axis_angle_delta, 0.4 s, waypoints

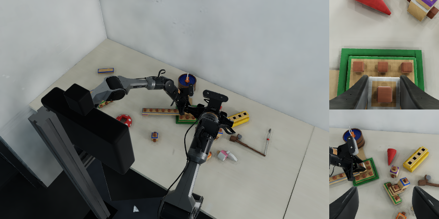R 257 -230 372, 74 23 -63, 20 -97 -12, 58. L 450 -51 58, 27 -48 -84, -87 -49 0, 31. Camera -346 -411 1176, 51 33 -79, 53 -85 -1

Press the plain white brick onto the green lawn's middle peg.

right position: 0.0 0.0 0.0; rotation: -0.06 -0.34 -0.94 0.1; gripper: 5.8
left position: -0.2 0.3 -0.4; rotation: 0.78 0.62 -0.06 0.6; gripper: 0.0
